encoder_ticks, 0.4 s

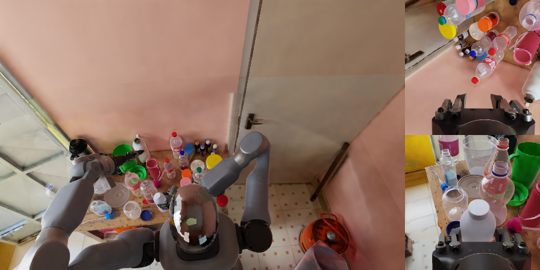R joints -137 -78 89 129 111 -3 40, 277 194 183, 27 66 -70, 93 -37 0, 57. L joints 41 62 -7 -125 15 -32 -18, 417 247 451, 61 -45 -65, 4 84 -55, 44. Camera -157 -23 1407, 56 -3 -83, -9 -100 -2
493,1161,3059,3512,3313,2015,2508,57,2514,2751,1971,630,2216,1689,1848,44

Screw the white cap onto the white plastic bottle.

419,1160,3054,3484,3255,1996,2521,38,2518,2779,1999,640,2177,1668,1834,45
